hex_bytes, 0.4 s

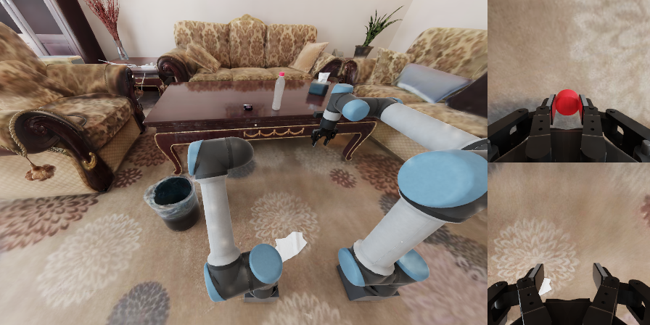R 434 496 711, 0 100 0, 98 0 18, 60. L -200 862 829, 3 98 17, -99 0 16, 28. Camera 970, 1 67 74, 100 -2 0

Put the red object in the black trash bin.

8008008008008008004B9833816787800800800FFE
